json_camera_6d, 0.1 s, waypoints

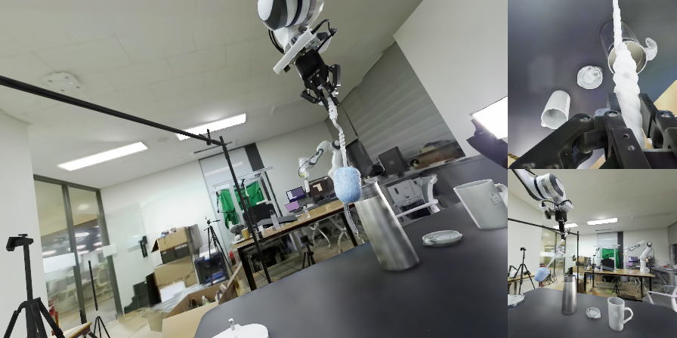R 229 -191 593, 43 89 -13, -56 38 74, 23. Camera 263, -34 -92 21
{"arm": {"position": [0.229, -0.191, 0.593], "rotation": [-0.704, 0.247, -0.665, -0.562, 0.378, 0.736], "gripper": 0.023}}

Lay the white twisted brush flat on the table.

{"arm": {"position": [0.256, -0.160, 0.566], "rotation": [-0.805, 0.181, -0.565, -0.494, 0.324, 0.807], "gripper": 0.000}}
